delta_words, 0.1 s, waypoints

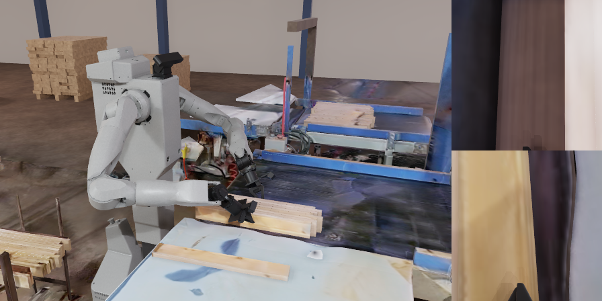R 108 854 1467, 69 71 17, -33 51 -79, 0. L 165 842 1628, 38 70 -61, -26 -55 -79, 0. Head -10 43. Camera 877, 0 34 94, 100 0 0

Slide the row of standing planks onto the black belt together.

R right 10 up 8 away 42 tipaway 4 ccw 3 tipright 1 L left 2 up 4 away 4 tipnear 1 cw 1 tipleft 1
